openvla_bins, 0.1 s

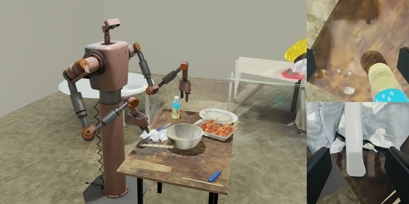R -55 193 1870, 36 73 59, 65 26 -72, 50. L 256 -29 2272, 2 93 38, 36 34 -87, 78. Camera 890, 0 -94 -34

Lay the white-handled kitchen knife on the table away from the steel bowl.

129 132 131 128 128 128 154 128 128 128 128 128 128 255
